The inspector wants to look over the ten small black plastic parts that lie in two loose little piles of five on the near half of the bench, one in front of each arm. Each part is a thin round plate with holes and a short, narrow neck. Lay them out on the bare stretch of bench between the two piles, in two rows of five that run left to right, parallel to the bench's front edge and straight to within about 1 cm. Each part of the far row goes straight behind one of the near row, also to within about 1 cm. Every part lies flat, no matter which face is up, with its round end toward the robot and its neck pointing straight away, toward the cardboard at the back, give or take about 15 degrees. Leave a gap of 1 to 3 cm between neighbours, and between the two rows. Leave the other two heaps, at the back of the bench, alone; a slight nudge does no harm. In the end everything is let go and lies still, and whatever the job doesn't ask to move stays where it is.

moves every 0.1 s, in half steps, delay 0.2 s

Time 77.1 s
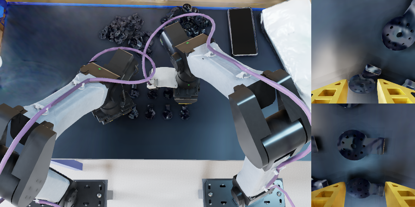C574 R521711323500600500504500600039 L472710305498600500588502547029

R504502496 L500456500506500496500
R502500496500500500514 L494450502508504495500
R502500496500500500512 L486446507508506497500
R502478498504500502509 L467438514508516497540
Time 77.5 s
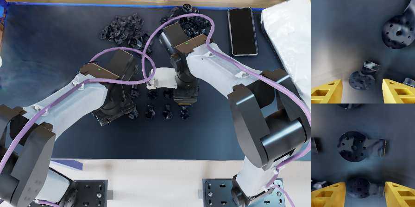C574 R521711323500600500504500600042 L473708305499600502589500546039

R500456502508500503500 L449430520510526499540
R508448501508506505500 L438418525512534501535
R516444499508510505500 L436412523512542501514
R538434493508524505540 L435412517508546505508
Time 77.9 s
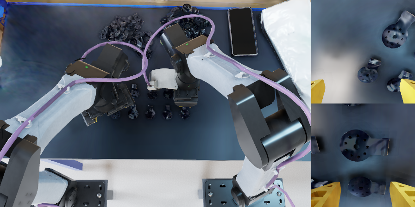C574 R521709323499600502504498600051 L466700309501600507592496539088

R555430488508536505540 L431416511503548508500
R573424483506550506523 L432416503501550508500
R575422480506556506500 L430416499501550510500
R572426475502558504500 L435420493501546508500
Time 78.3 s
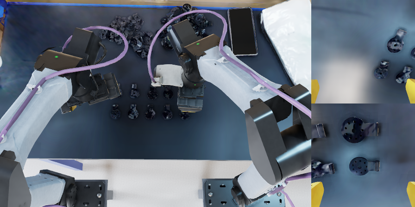C574 R527701323497600507514494599091 L457691312501600509597497525092

R572430469498560502500 L441424488501542508500
R572434465496558502500 L455438487500534506500
R564436465496554502500 L469452486500526504500
R552440472498546502500 L479462486500520504500
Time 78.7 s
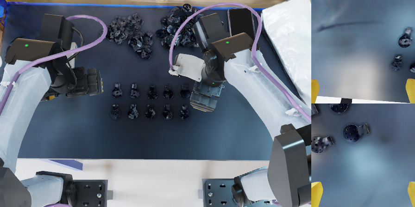C574 R537692320497600509539493592092 L448683313500600509600499509092

R540444477500538502500 L485468489502514502500
R533446484502532502500 L489468493504510502500
R529448488504526502500 L492470497504506502500
R527452490504524502500 L492470497506504502500
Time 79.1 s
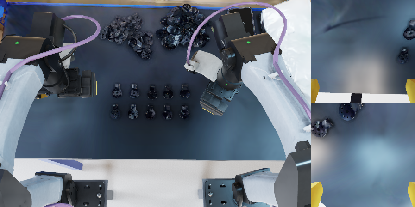C574 R543688315498600506554495584092 L446682312499600507600500502092

R523456492506520502500 L492470499506504502500
R522458494506518502500 L492470497506504502500
R520458495506518502500 L492474499
R522458494506518502500 L494484496
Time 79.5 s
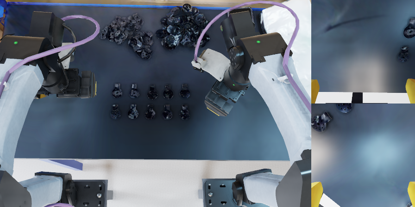C574 R546685314499600506559496581092 L446680312500600508600500501092

R520458495508518501500 L496496496
R516462497508514501500
R512466499508512501500
R510468501508512501500
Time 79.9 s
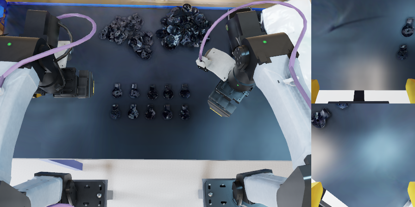C574 R548683313499600506562496578092 L446678311500600509600501499092

R510470503508512501500
R510470503508510501500
R510470503508510501500
R506474504506508502500
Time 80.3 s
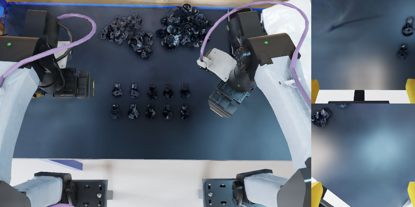C574 R548682312499600506563496578092 L446678311500600509600501499092

R504486500504506502500
R502496498
hold
hold
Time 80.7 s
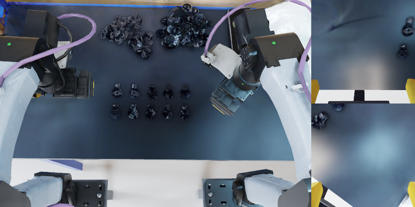C574 R549679313499600509566494575092 L446678311500600509600501499092

hold
hold
hold
hold
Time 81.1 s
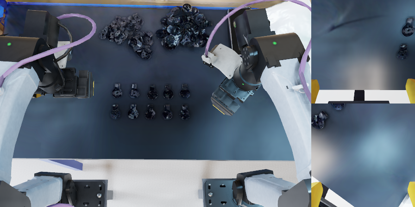C574 R549679313499600509566494575092 L446678311500600509600501499092

hold
hold
hold
hold
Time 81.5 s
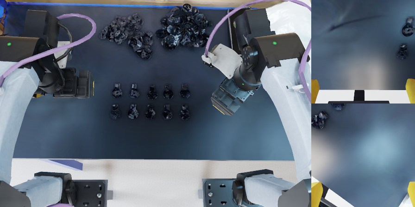C574 R549679313499600509566494575092 L446678311500600509600501499092

hold
hold
hold
hold
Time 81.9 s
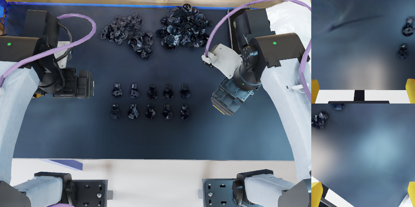C574 R549679313499600509566494575092 L445678311499600509600501499092

done
